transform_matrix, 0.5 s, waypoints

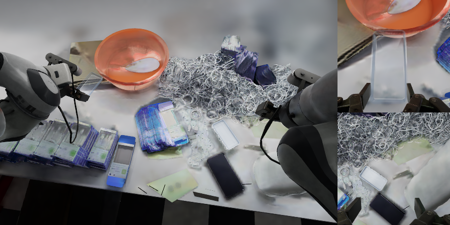R 453 -253 308, 23 -6 -97, -37 -93 -3, 88. L 558 423 181, 37 -15 -92, -36 -93 1, 63. Camera 152 30 898, 46 6 -89, 12 -99 0
right matrix: 0.900 -0.366 0.234 0.453 -0.363 -0.930 -0.058 -0.253 0.239 -0.033 -0.970 0.308; gripper: 0.088
left matrix: 0.857 -0.361 0.367 0.558 -0.328 -0.932 -0.151 0.423 0.397 0.009 -0.918 0.181; gripper: 0.063

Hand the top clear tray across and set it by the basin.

right matrix: 0.919 -0.257 0.300 0.422 -0.249 -0.966 -0.064 -0.315 0.306 -0.016 -0.952 0.332; gripper: 0.087
left matrix: 0.889 -0.253 0.382 0.568 -0.231 -0.968 -0.102 0.483 0.396 0.003 -0.918 0.139; gripper: 0.062
